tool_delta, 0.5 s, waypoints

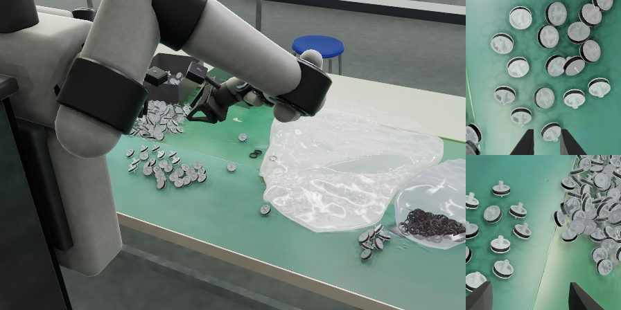R -99 545 1019, -78 56 29, 16 -27 95, 41. L -227 544 1013, 24 96 -13, -51 1 -86, 14. Camera 692, 0 55 83, 100 0 0

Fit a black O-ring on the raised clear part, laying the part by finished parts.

R500500500500500500501 L507504494499499501501
